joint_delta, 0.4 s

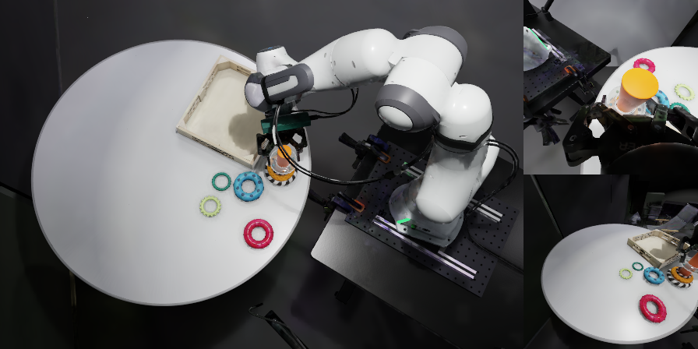R joints -7 23 4 -127 32 111 25, 402 100 108, -48 53 -70, 75 66 0, 85. Camera 237 503 1419, 15 -25 -96, -86 -52 0

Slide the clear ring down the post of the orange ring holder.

R503532504505507531484484
